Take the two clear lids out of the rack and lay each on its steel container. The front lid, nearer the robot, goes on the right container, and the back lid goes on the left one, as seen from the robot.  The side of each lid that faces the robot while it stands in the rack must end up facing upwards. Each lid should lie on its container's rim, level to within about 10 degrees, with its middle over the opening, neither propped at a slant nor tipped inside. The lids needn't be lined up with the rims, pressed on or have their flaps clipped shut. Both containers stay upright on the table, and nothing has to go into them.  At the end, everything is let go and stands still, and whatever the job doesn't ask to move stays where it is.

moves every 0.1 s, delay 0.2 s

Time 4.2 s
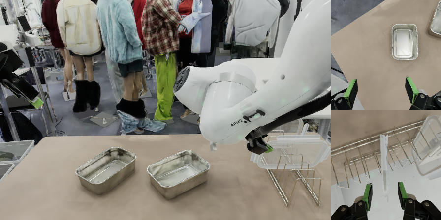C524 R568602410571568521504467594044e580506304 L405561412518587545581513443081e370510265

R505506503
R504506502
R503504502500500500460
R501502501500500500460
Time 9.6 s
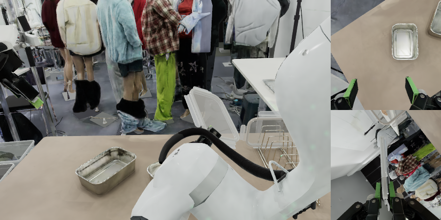C524 R524585400541502591446581522010e576505291 L405561412518587545581513443081e370510265

R485506496494488485490
R486508496494488486490
R486508497494488486490
R488511498495488486490
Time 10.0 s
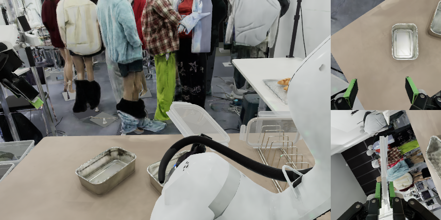C524 R517589398525504597462592506010e577505288 L405561412518587545581513443081e370510265

R488511498494488486490
R490512499494488486490
R492512499495489487490
R496507501498493492490
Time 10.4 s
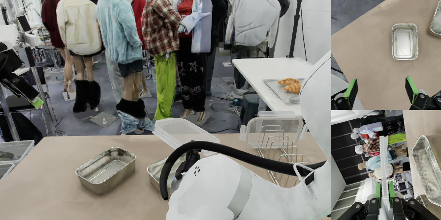C524 R512596397509510599482598491010e578505286 L405561412518587545581513443081e370510265

R498506501499496496490
R498506501499497497490
R498508501499497497490
R499505502500498498490
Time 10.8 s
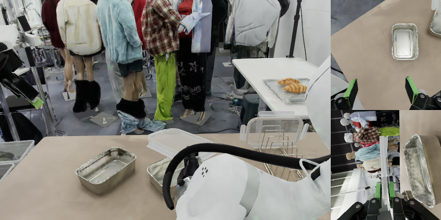C524 R510600396500515599494599485010e579505285 L405561412518587545581513443081e370510265

R498504501500499498490
R499504501500499498490
R499504501500498498490
R499503502500498498490
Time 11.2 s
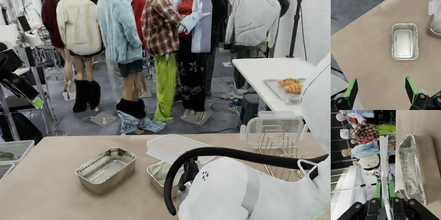C524 R509604396498517599498599483010e578505287 L405561412518587545581513443081e370510265

hold
R500497502
R499496502
R500496501
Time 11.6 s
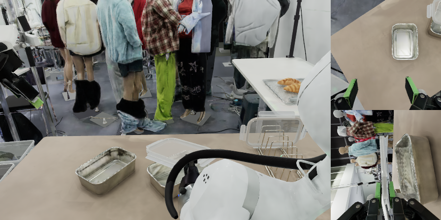C524 R509606396496518598500598482010e578505289 L405561412518587545581513443081e370510265

R500496501
R500496501
R500497501
hold
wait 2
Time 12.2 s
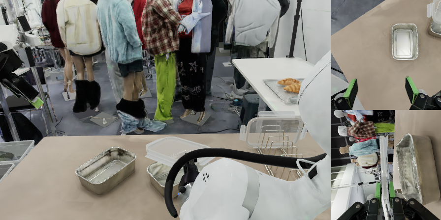C524 R509605396496517598500599483010e578505289 L405561412518587545581513443081e370510265

R500508500
R500517501
R500520501
R499516502
R498506502500500500522
R499503503500500500522
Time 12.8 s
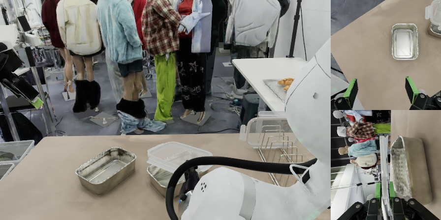C524 R510611397497517598501599483010e576505294 L405561412518587545581513443081e370510265

R499506504500500500540
R499510505500500500537
R499510504500500500528
R499507503500500501540
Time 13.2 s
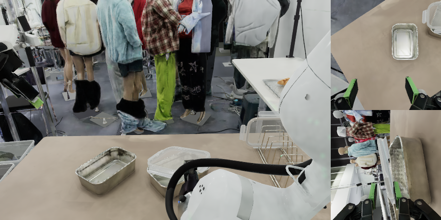C524 R509613398497517598501599483033e575506297 L405561412518587545581513443081e370510265

R500506502500500501535
R500508502500500500525
R500509503500500500517
R499508502500500500507
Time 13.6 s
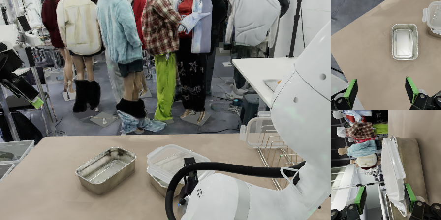C524 R509616399497517599501599483069e573507301 L405561412518587545581513443081e370510265

R499507501
R499505500
R498502500
R499501499
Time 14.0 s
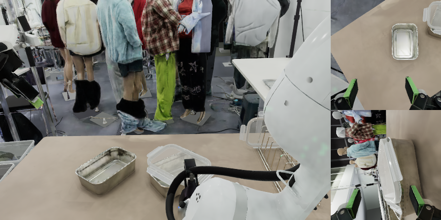C524 R509618399498517599501599483080e572508304 L405561412518587545581513443081e370510265

hold
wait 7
R500500485
R501500470
R502498468
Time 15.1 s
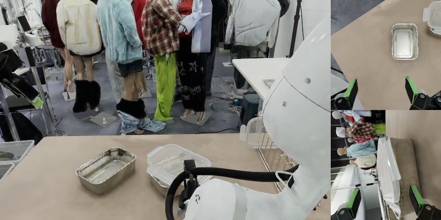C524 R509619398497517598501599483080e572508304 L405561412518587545581513443081e370510265

R503490473503505505500
R503486478504510509500
R501477482506513511500
R500471492506514513500
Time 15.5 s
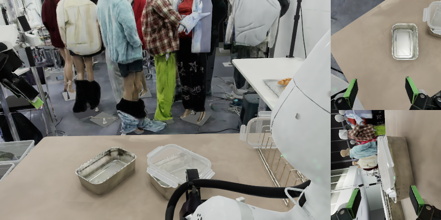C524 R510617387500515599495599485080e572507298 L405561412518587545581513443081e370510265

R501468503506514513500
R501470501505514512500
R502471497506514512493
R501472498506514513493
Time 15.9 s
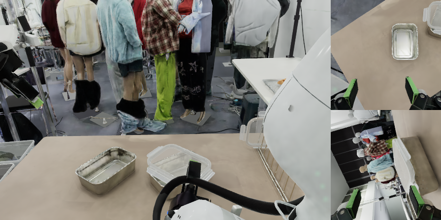C524 R510605385517507598475597498080e571507295 L405561412518587545581513443081e370510265

R503474503506514513487
R504474505506514513493
R506476509506514513487
R508479512505514513493
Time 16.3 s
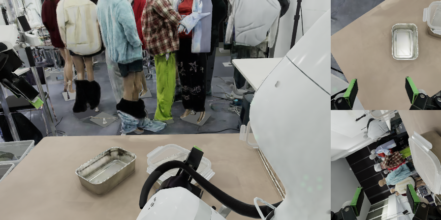C524 R511593385536503593458590513069e570507296 L405561412518587545581513443081e370510265

R511485517505514513487
R513488519506514513493
R514493520506514512487
R514496521506513513493
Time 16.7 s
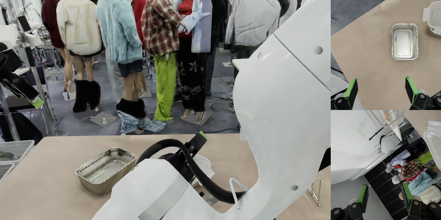C524 R515585390553503585446578531054e568508301 L405561412518587545581513443081e370510265

R514499522506513513494
R515500522505514513500
R514503521505514513500
R513503521506514514500
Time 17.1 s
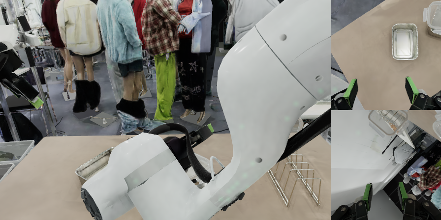C524 R521583399568507573441564549044e566511308 L405561412518587545581513443081e370510265

R514503521506514513500
R514503521505514513500
R514504522506514513500
R514504521506513513500
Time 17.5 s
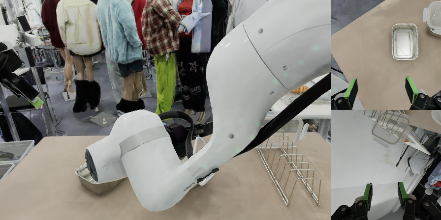C524 R528584408579515559442547566044e564514316 L405561412518587545581513443081e370510265

R513504521506513513500
R513503522506514514500
R513503523505514514500
R513504523505513514500
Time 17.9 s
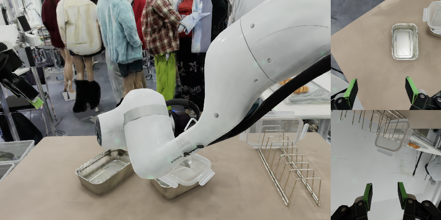C524 R534586417586525545449529581044e563518323 L405561412518587545581513443081e370510265

R514504522506513514500
R514504522506513514500
R514504524506514514500
R513504525506514514500
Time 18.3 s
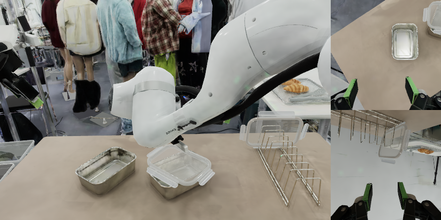C524 R540587426587538531462513592044e564521329 L405561412518587545581513443081e370510265

R513504525506513513500
R513503524506513513500
R513504523505512513500
R511503521504510512500
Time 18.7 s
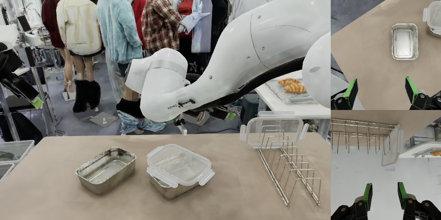C524 R547588436583552518480498598044e565525336 L405561412518587545581513443081e370510265

R508502517504508509500
R502501508502504504500
R501500507502503504500
R503500507502504504500
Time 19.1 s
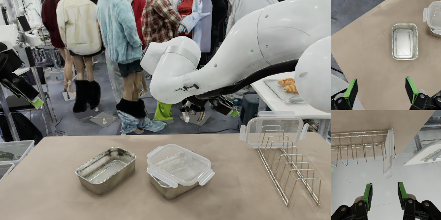C524 R551590443578562510495490599044e567529340 L405561412518587545581513443081e370510265

R506500510502504505500
R505501509501503504500
R502501507502503504500
R502499507502503504500
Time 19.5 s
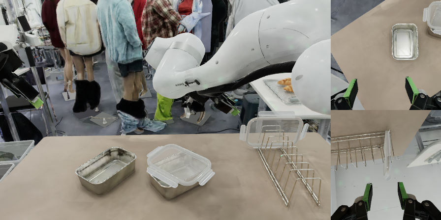C524 R553590446575566508501487599044e568530342 L405561412518587545581513443081e370510265

R503500508501503504500
R502501507501502503500
R500500504
hold
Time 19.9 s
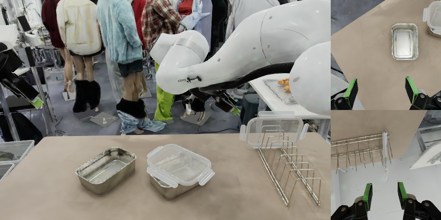C524 R555590449572569506506485599044e568531344 L405561412518587545581513443081e370510265

hold
hold
hold
hold
hold
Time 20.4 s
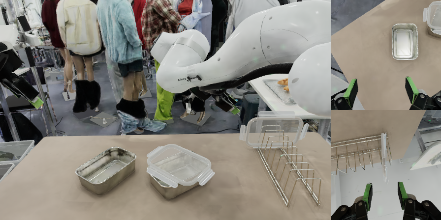C524 R555590449572569506506485599044e568532344 L405561412518587545581513443081e370510265

hold
R511510501
R522521502500500501500
R528526503
R522521502
R514514500
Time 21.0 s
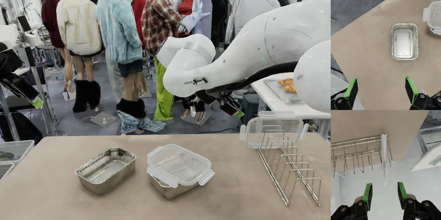C524 R560596450571570506506485599044e571530344 L405561412518587545581513443081e370510265

R511512500
R512510502
R508507502
R505505501
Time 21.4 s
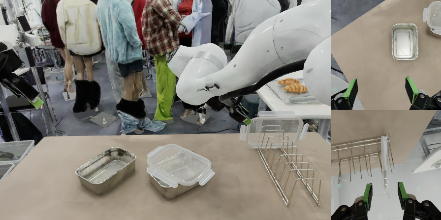C524 R567602450571570506506485599044e574529343 L405561412518587545581513443081e370510265

R504505500
R506505501
R506505501
R506504501
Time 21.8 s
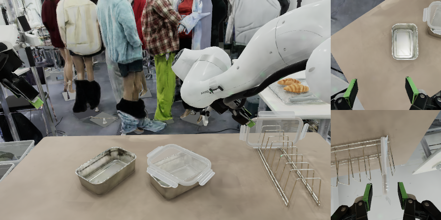C524 R569604450571570506506485599044e575528343 L405561412518587545581513443081e370510265

R505504501
R503502501
R501501501500500501460
R500499501500500501460
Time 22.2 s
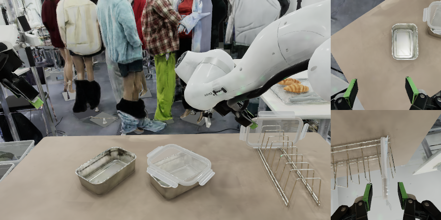C524 R572606451571570506506485599044e576528343 L405561412518587545581513443081e370510265

R500499500500500500460
R500500500500500500468
R499500500500500500478
R500500501500500500487
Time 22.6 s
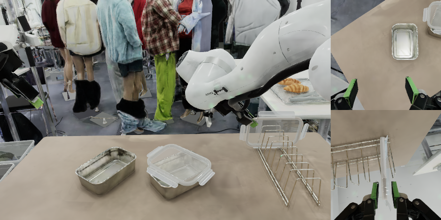C524 R572606451570571506506485599017e577528343 L405561412518587545581513443081e370510265

R500500501500500500490
R500500501500500500490
R500500500500500500490
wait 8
R500482500
R500464500
R499444500
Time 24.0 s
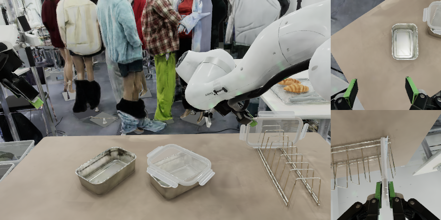C524 R572606451571571506506485599010e577528342 L405561412518587545581513443081e370510265

R498442499
R497447498498498497490
R495451498497495495490
R483467494496491491490
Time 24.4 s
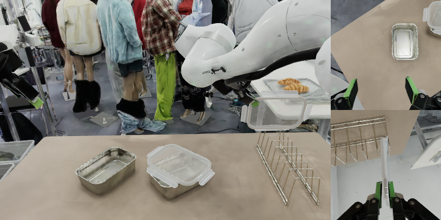C524 R572585451571570506506485599010e576525339 L405561412518587545581513443081e370510265

R473480489495488489490
R479494491497492491490
R480497491497492491490
R479498491495490490490
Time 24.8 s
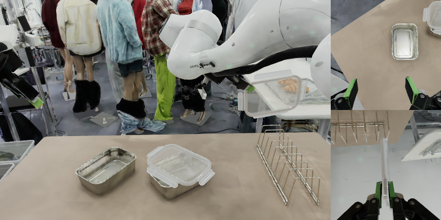C524 R564573448578562512491491599010e571524337 L405561412518587545581513443081e370510265

R479500491497492492490
R476501488496492492490
R479500492494489490490
R481502493497492492490
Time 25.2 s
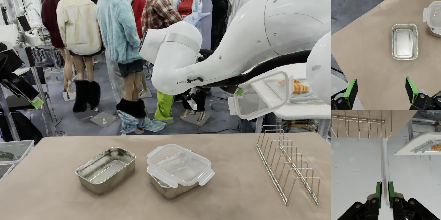C524 R555573444583553518479499598010e567524334 L405561412518587545581513443081e370510265

R478503489497492491490
R480501492495490490490
R469504488494486487490
R465505484494486487490
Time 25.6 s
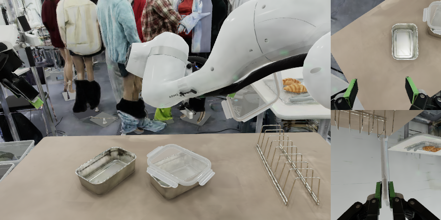C524 R547574441586544526466509594010e564523332 L405561412518587545581513443081e370510265

R471502488494487487490
R473502490494487487490
R471503488495487487490
R470503487495487487490
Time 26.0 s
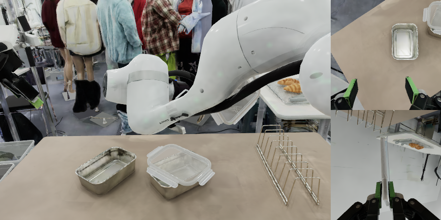C524 R533576435586531541451525584010e559523329 L405561412518587545581513443081e370510265

R471503488494486487490
R471503488494486487490
R471503489494486487490
R471503488494487487490
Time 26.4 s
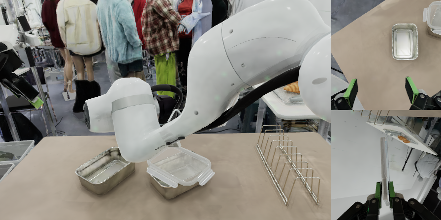C524 R521578430581519555442542570010e556523326 L405561412518587545581513443081e370510265

R471504489494487487490
R471503489494487487490
R471503489494486487490
R471503488494486488490
